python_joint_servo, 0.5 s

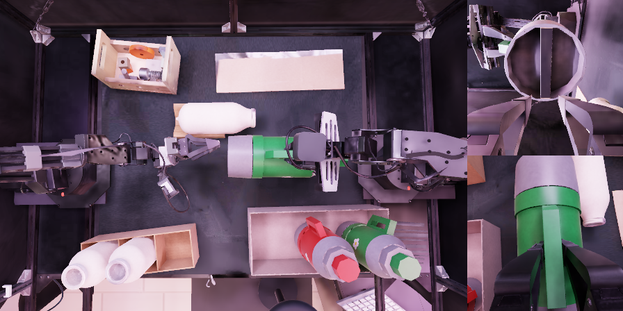R joints -5 -28 33 4 44 -7, 29 -120 247, 1 64 -77, 100 -2 -1, 14. L joints 11 -2 60 13 -54 79, 60 44 183, 4 -100 -5, -4 5 -100, 29. Camera -13 -3 857, 7 0 -100, -2 -100 0
right.servo_j([-0.088, -0.486, 0.577, 0.079, 0.776, -0.122])
right.gripper.move(0.014)
left.servo_j([0.191, -0.043, 1.042, 0.234, -0.948, 1.386])
left.gripper.move(0.029)

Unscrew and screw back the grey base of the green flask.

right.servo_j([-0.104, -0.477, 0.584, 0.101, 0.763, -0.148])
right.gripper.move(0.000)
left.servo_j([0.173, 0.007, 1.067, 0.218, -1.021, 1.412])
